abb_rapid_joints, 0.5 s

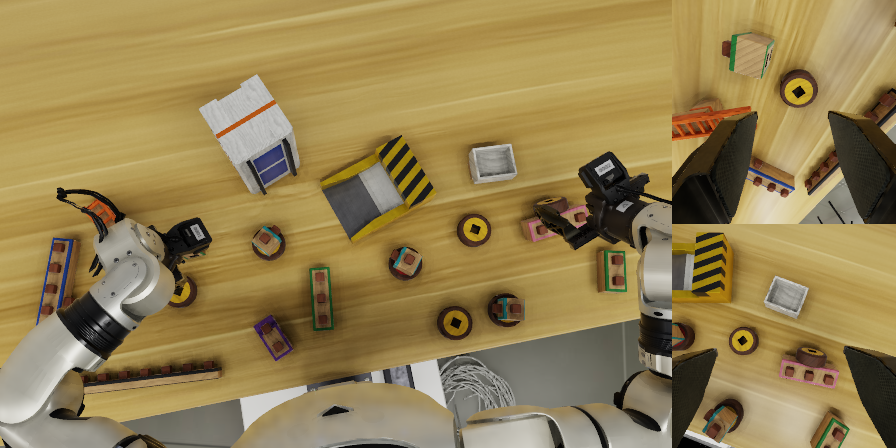R joints 9 -68 -26 -9 28 63 54, 249 -335 195, 54 20 -82, 34 -94 0, 80. L joints -54 60 -64 -16 -4 74 -68, 259 194 132, 1 2 -100, -93 -36 -2, 44. Camera 126 -11 894, 19 -4 -98, -18 -98 0
T_ROB_R: MoveAbsJ [9.0,-67.5,-25.5,-8.6,27.5,62.7,53.8], vmax, fine, tool0;
T_ROB_R: g_MoveTo 80.2;
T_ROB_L: MoveAbsJ [-53.8,60.4,-63.7,-15.9,-4.1,74.3,-68.1], vmax, fine, tool0;
T_ROB_L: g_MoveTo 44.3;

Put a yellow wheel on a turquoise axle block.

T_ROB_L: MoveAbsJ [-42.7,62.4,-61.7,-13.0,-3.9,62.7,-61.1], vmax, fine, tool0;
T_ROB_L: g_MoveTo 69.3;
